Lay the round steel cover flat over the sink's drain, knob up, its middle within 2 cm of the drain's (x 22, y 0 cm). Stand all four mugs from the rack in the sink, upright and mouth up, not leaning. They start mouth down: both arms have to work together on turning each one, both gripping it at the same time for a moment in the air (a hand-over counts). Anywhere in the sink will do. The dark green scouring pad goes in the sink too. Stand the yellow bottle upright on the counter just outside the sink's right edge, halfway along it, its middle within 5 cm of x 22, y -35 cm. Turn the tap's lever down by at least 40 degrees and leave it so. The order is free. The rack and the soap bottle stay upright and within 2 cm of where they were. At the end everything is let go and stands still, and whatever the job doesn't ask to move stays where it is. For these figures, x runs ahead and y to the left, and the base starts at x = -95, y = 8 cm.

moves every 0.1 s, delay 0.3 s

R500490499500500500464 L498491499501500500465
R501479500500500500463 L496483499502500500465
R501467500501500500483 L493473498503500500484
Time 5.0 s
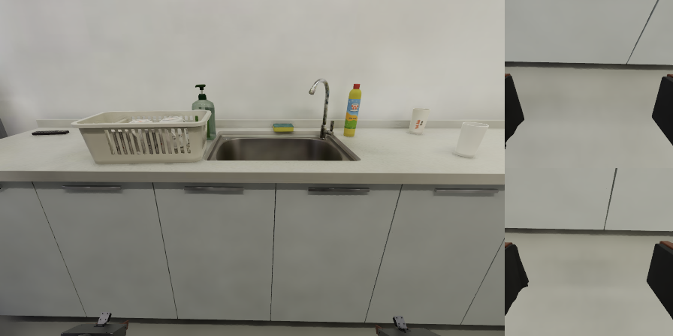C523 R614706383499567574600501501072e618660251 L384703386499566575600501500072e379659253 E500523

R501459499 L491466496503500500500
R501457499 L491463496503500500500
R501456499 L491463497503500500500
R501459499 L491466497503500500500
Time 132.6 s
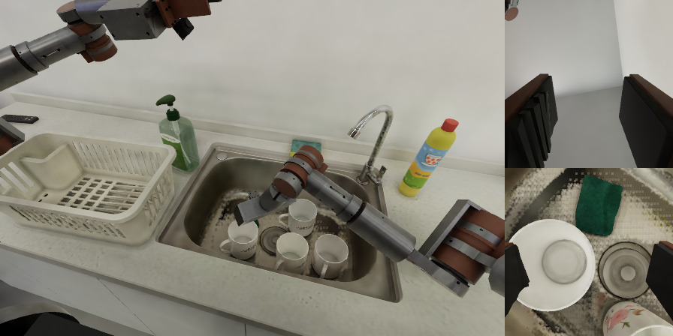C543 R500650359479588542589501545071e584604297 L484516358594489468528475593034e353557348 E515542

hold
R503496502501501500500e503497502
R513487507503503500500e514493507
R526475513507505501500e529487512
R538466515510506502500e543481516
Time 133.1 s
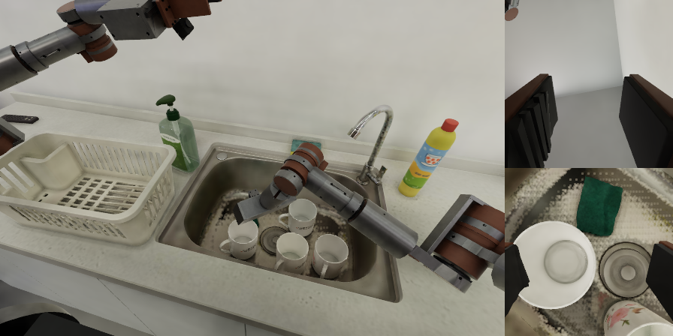C543 R500649359479588542590501544071e586602299 L484516358594489468528475593034e353557348 E515542

R547462512511507502500e553475516
R554462505510507501500e559468514
R560465496509507501500e563463510
R564471489508507501500e564461504
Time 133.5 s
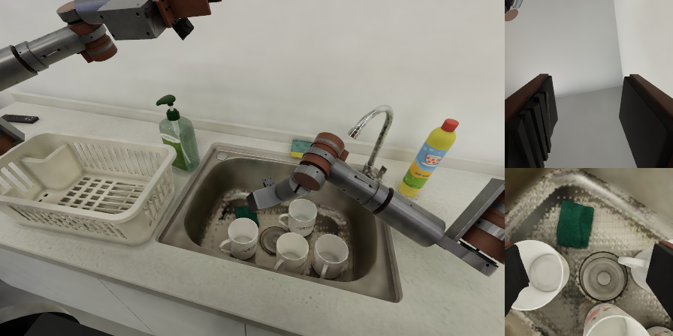C543 R512637364480583553593499537071e598596303 L484516358594489468528475593034e353557348 E515542

R564478482506507500500e561461498
R561485478504507499500e554464493
R553490477503506499500e545469491
R541493481501504499500e535476491
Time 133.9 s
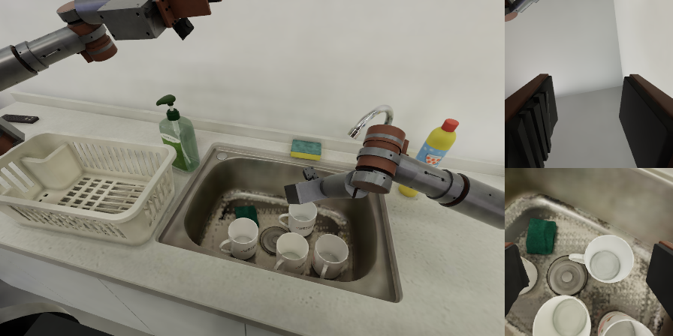C543 R536625361484575564596498526071e623582307 L484516358594489468528475593034e353557348 E515542

R525496488500502500500e521486493
R510498496e509494497
R503500499
hold
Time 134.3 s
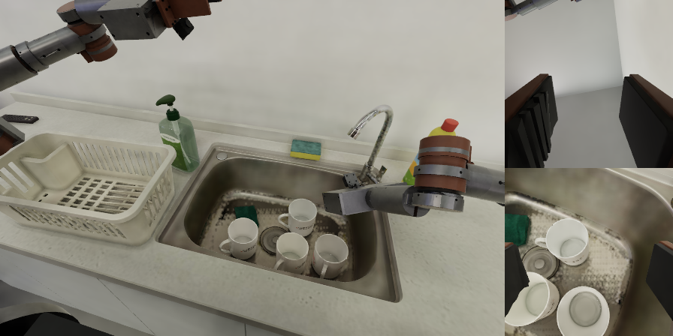C543 R556621352489573567598497519071e640571305 L484516358594489468528475593034e353557348 E515542

hold
hold
hold
R525488508505505500500e514486494
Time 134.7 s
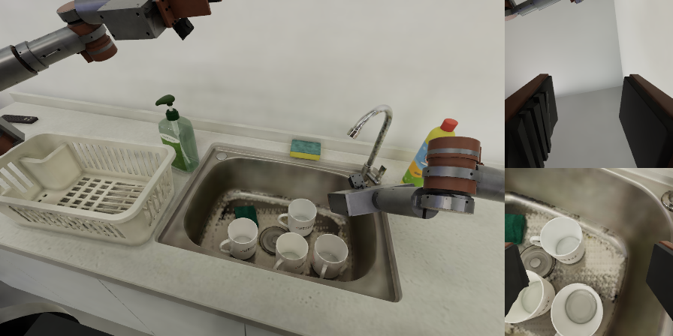C543 R558621352490573567598497518071e644567303 L484516358594489468528475593034e353557348 E515542

R579461518516516500500e548458476
R617439517523524502500e570441455
R596447506518519503500e557453455
R543475500508508501500e525479477
R508494500
hold
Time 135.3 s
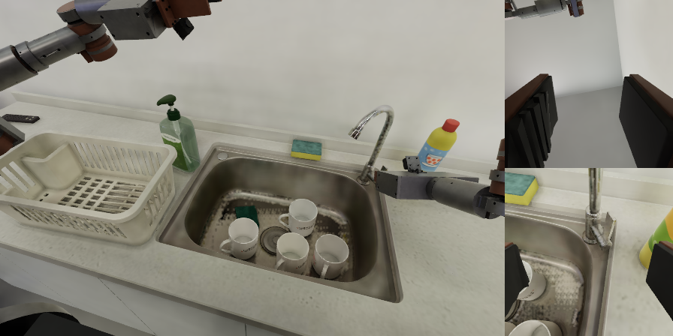C543 R590604357506557582600499494071e661554294 L484516358594489468528475593034e353557348 E515542

hold
hold
hold
R497505508e498504503
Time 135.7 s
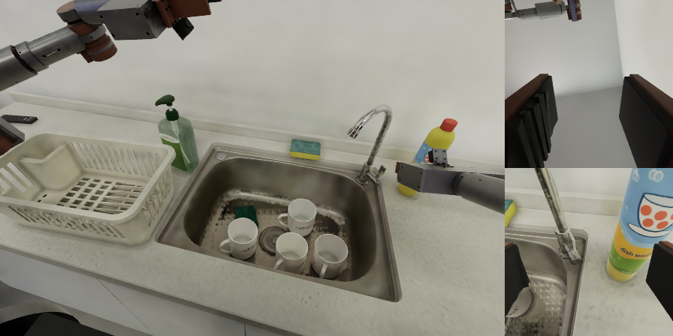C543 R596601358509553584599500490071e666550290 L484516358594489468528475593034e353557348 E515542

R490518528500500501500e489513511
R483533546e479524519
R481544552e473531522
R483545546e474531519
R490533528e482522512
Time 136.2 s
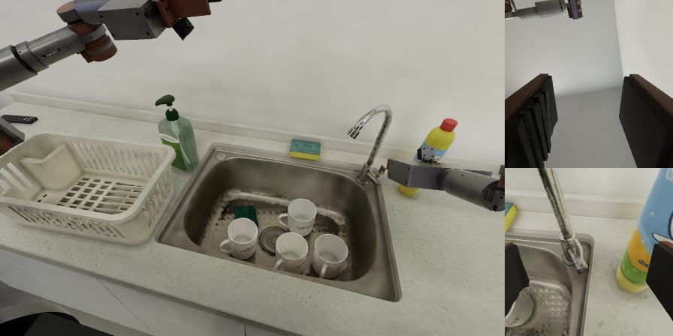C543 R593605366508553585599501490071e663553292 L484516358594489468528475593034e353557348 E515542

R496515510e493509504
R499504501
hold
hold
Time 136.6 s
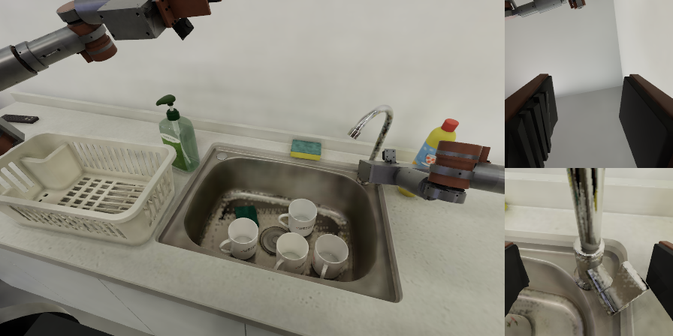C543 R587620382508553584599501490071e654563299 L484516358594489468528475593034e353557348 E515542

hold
R494502499
R489504497
R489505496
R489506496
R488506496
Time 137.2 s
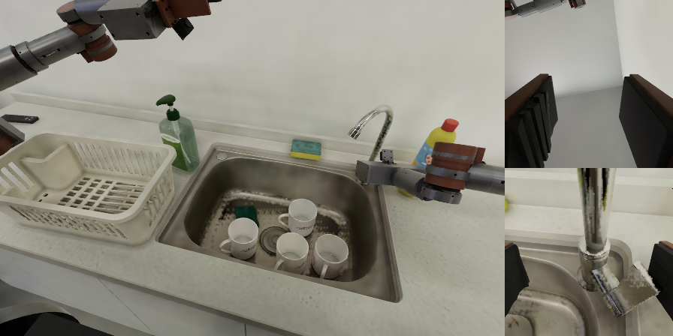C543 R586620382508553584599501490071e653564299 L484516358594489468528475593034e353557348 E515542

R486506496
R487506495
R486506495
R490504497
